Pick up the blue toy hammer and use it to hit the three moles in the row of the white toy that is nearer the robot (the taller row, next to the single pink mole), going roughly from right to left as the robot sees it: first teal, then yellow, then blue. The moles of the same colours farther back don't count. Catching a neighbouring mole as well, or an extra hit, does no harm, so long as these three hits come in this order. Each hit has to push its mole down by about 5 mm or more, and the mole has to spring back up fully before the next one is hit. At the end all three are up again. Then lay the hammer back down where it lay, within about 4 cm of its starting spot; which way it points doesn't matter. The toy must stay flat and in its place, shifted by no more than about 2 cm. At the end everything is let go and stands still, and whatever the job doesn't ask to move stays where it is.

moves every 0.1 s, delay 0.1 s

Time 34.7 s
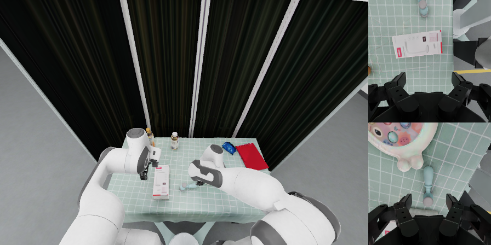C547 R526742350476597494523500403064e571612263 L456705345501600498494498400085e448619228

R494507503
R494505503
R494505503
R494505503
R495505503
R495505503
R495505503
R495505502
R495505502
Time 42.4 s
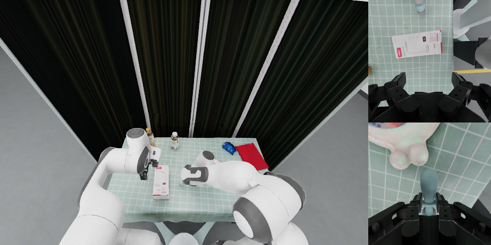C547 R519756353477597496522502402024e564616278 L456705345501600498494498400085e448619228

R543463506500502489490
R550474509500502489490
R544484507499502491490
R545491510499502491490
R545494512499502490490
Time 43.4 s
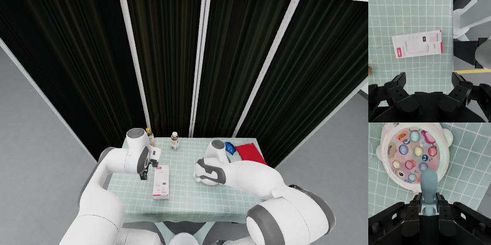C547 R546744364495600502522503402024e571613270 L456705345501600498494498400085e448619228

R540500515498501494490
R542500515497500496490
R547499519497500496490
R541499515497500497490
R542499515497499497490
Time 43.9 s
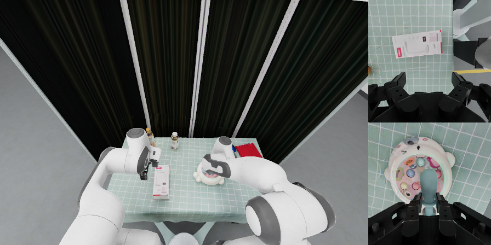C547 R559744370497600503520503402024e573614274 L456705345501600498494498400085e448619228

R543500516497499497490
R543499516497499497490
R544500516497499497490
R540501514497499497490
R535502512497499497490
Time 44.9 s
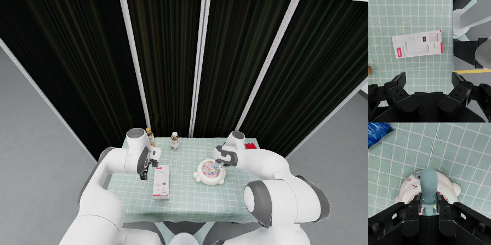C547 R580746381499600503520503402024e576616282 L456705345501600498494498400085e448619228

R517501502497500498490
R515503501497500498490
R514504500497500498490
R512504499497499499490
R511502499
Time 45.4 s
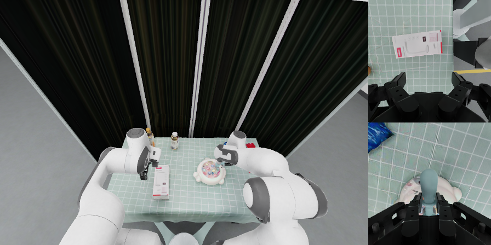C547 R583747382499600502520502402024e576617285 L456705345501600498494498400085e448619228

R510500499
R508499498
R507498498
R507498498
R507498498
R507498498
R507498497
R507498497
R507498497
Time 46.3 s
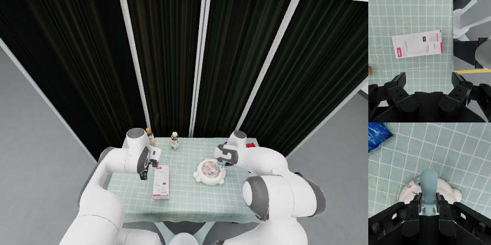C547 R584748383499600501521501402024e576618286 L456705345501600498494498400085e448619228

R506498497
R505498497
R504498498
R503498498
R502498499
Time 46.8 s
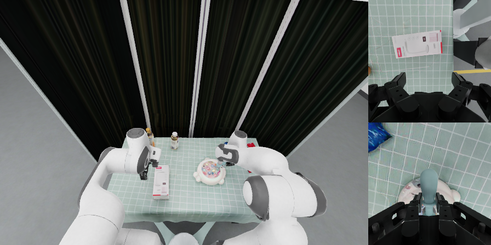C547 R585748382499600500521500402024e576618286 L456705345501600498494498400085e448619228

R501499499
R501499499
R501499499
R501499499
R501499499
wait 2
R502509498
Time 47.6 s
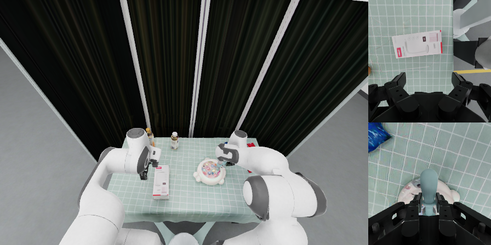C547 R585748382499600500521500402024e576618286 L456705345501600498494498400085e448619228

R504519497
R504526497
R503531498
R501526500
R500518501
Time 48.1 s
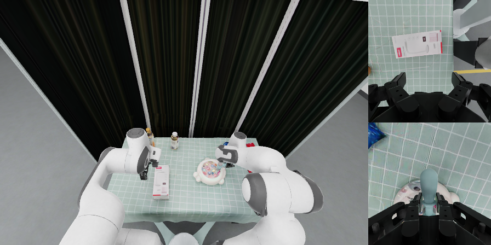C547 R586753381500600497521498402024e577619289 L456705345501600498494498400085e448619228

R499499501503500500490
R499485501503501500490
R489477497503501500490
R480470492
R474478487
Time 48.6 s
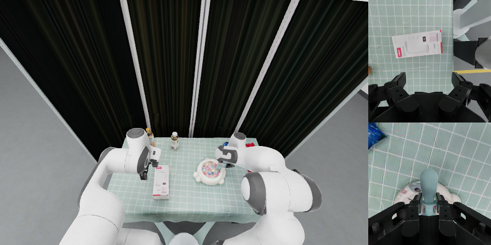C547 R586752382500600499521499402024e576619289 L456705345501600498494498400085e448619228

R471488483
R478505484
R487518486
R494525490
R497529495
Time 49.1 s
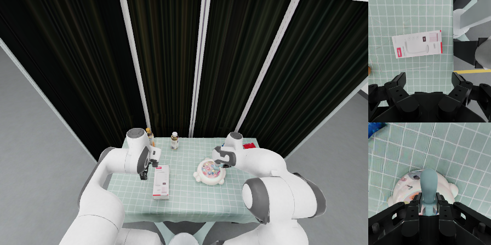C547 R579750378500600498522498403024e575617285 L456705345501600498494498400085e448619228

R497524499502502500490
R497517500502502500490
R497499501503502500490
R496484501503502500490
R486476495503502500490
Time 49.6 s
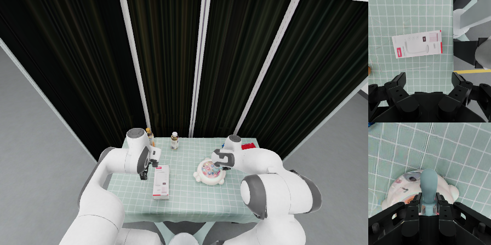C547 R579755378500600498522498403024e575618287 L456705345501600498494498400085e448619228

R475470488
R469478482
R466488478
R476505480
R487518483
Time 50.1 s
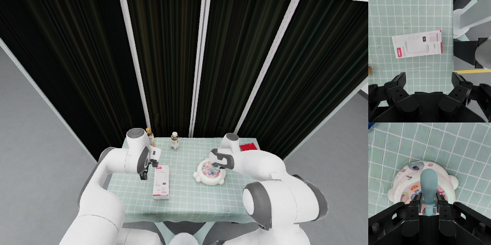C547 R572748376500600500522499403024e574616282 L456705345501600498494498400085e448619228

R495525489
R498529495
R498524498
R498518500
R498500500
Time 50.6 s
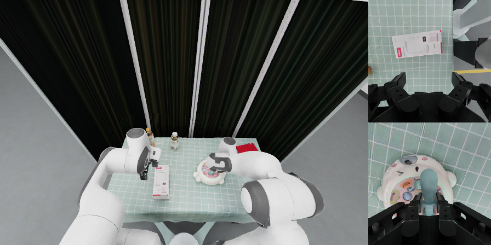C547 R570755373500600498522498403024e573617283 L456705345501600498494498400085e448619228

R497484500502502500490
R497475500502502500490
R497467500
R497470498
R498476497
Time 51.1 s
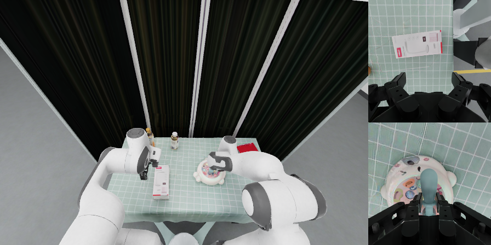C547 R570750374500600499523499403024e574616282 L456705345501600498494498400085e448619228

R498486496
R498493495
R498498495
R498499496
R498499496
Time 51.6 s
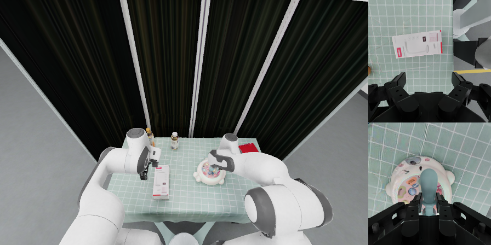C547 R570746374500600500523500403024e574615278 L456705345501600498494498400085e448619228

R498499496
R498499496
R498499496
R498499496
R498499496
R498499496
R498499497
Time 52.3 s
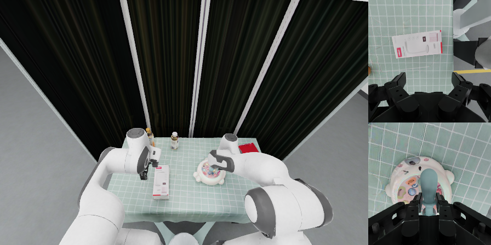C547 R570746373501600499521499402024e574615278 L456705345501600498494498400085e448619228

R499499498
hold
hold
hold
hold
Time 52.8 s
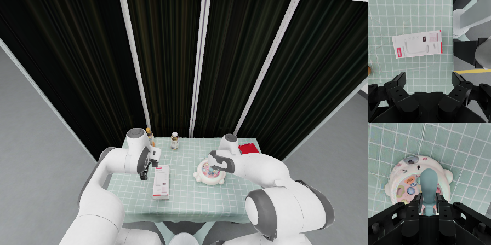C547 R569745373500600500521500402024e574614276 L456705345501600498494498400085e448619228

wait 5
R494498498
R488496495
R475495488500500503490
R465494481499500505490
R464494479499501506490
R460495477498501509490
R459495475498502510490
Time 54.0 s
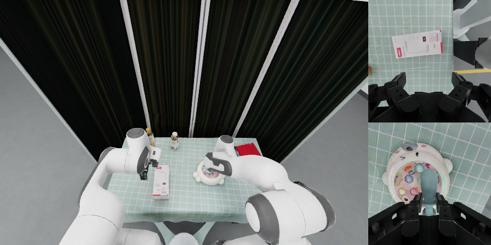C547 R560744369498600499522500402024e573614274 L456705345501600498494498400085e448619228

R456496474497501512490
R466496478498500510490
R465497478498500510490
R464497478498500510490
R459497476498500511490
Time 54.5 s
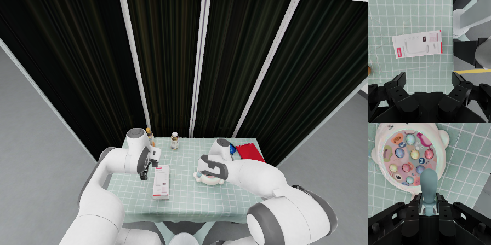C547 R546744362488599497520500402024e572613270 L456705345501600498494498400085e448619228

R455498475498499510490
R454499474499499508490
R463499479500499506490
R465505481501500504490
R466510483501501503490
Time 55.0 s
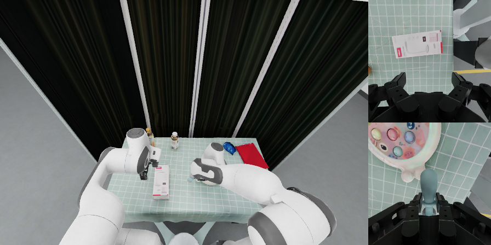C547 R531744353480598494522499402024e570613267 L456705345501600498494498400085e448619228

R468521484501502502490
R470529486
R477540491
R484545496500502502490
R490541500499502502490
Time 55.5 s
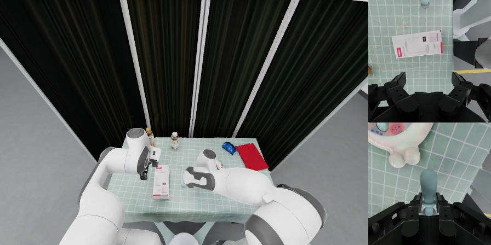C547 R521751347480598496522500403024e567613269 L456705345501600498494498400085e448619228

R494537503
R495532505
R495527507
R494520507
R494517508
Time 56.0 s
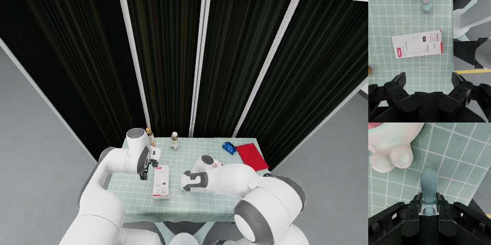C547 R520762346480598494521499402024e563616278 L456705345501600498494498400085e448619228

R493515508
R494514508
R494513508
R495513507
R495513507
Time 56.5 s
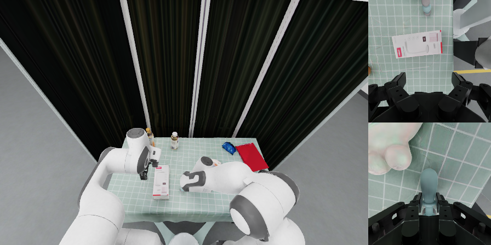C547 R520766346480598494521499402024e562617282 L456705345501600498494498400085e448619228

R495513507
R495512508
R495509508
R496507508
R496506508
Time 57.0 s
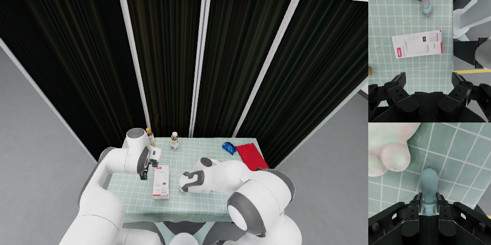C547 R519769346480598494521499402024e561618284 L456705345501600498494498400085e448619228

R496505508
R496505507
R496505507
R496505507
R496505507
R497505507
R497505506
R499504505
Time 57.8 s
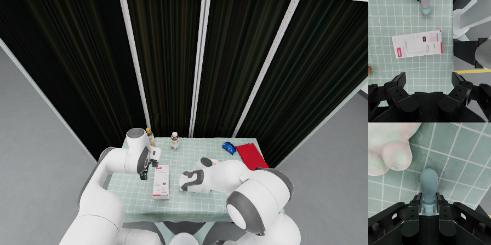C547 R519769346479598495521499402024e560619285 L456705345501600498494498400085e448619228

R499503504
R500502503
R500501503
R500501503
R500501503
R500501503
R500501503
R500501503
R500501502
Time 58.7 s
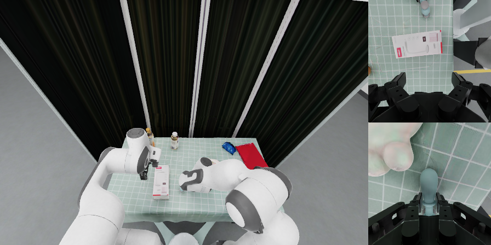C547 R519770347478598495521500402024e560619286 L456705345501600498494498400085e448619228

hold
hold
hold
R499500500500500500536
R499499500500500500536
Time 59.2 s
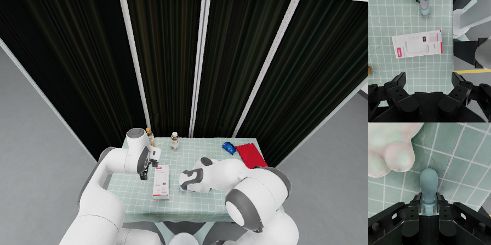C547 R519770348478597495521500402024e560620287 L456705345501600498494498400085e448619228

R500499500500500500536
R500500500500500500527
R500500500500500500518
R500500499500500500509
hold
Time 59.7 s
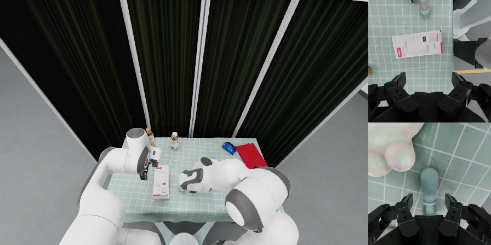C547 R518770348478597495521500402060e560619287 L456705345501600498494498400085e448619228

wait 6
R503493500
R504487500
R507472501
R510457501
R515441500
R519429498
R520431495
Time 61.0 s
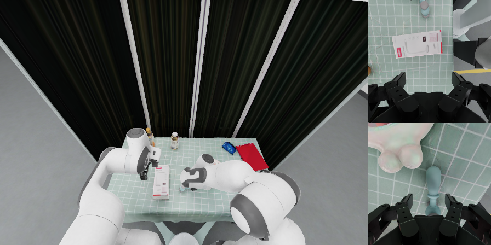C547 R519761350477597496522501402060e563617281 L456705345501600498494498400085e448619228

R520436492
R518452489499501497500
R516466487498501497500
R513482487498502497500
R511491488498502496500
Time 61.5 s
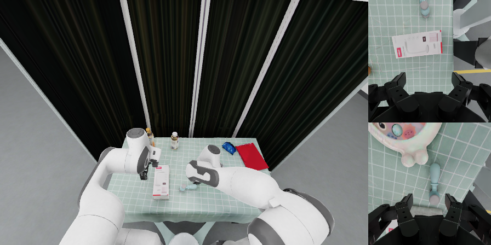C547 R522742352475597497522503402060e569612265 L456705345501600498494498400085e448619228

R511497488497501496500
R510498489497501496500
R509497490497501497500
R509497491498501497500
R509497491498501497500
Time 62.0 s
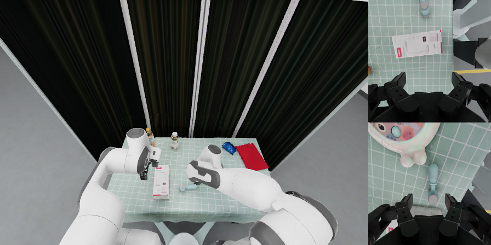C547 R523742351476597497522502402060e570612263 L456705345501600498494498400085e448619228

R509497491498501497500
R509496491498501497500
R508496491498501497500
R507496492498501497500
R506496493
R506496493
R505496494
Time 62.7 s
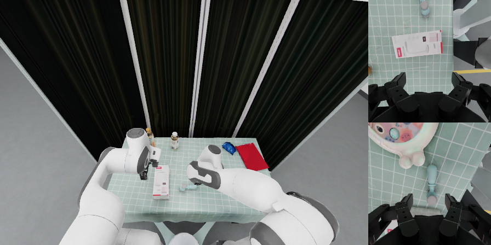C547 R524742351477597496521501402060e570612263 L456705345501600498494498400085e448619228

R505496494
R505496494
R505496494
R505496494
R504497495
R503497496
R502499497
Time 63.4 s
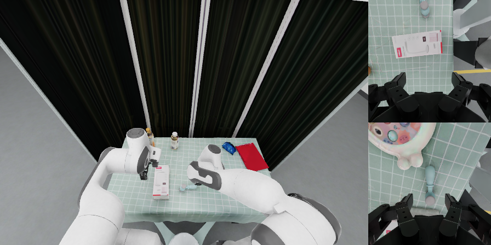C547 R525741350478597495521500402060e570612262 L456705345501600498494498400085e448619228

R501500498
hold
hold
hold
hold
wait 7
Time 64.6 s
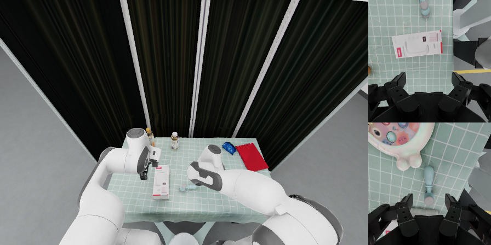C547 R525741349479598495521500402060e571612261 L456705345501600498494498400085e448619228

hold
hold
hold
hold
hold
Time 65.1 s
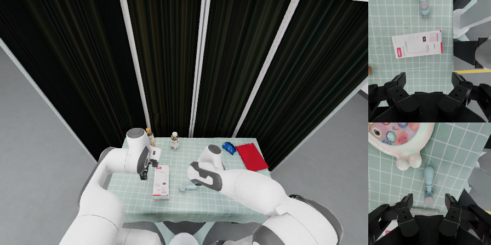C547 R525741349479598495521500402060e571612261 L456705345501600498494498400085e448619228

done
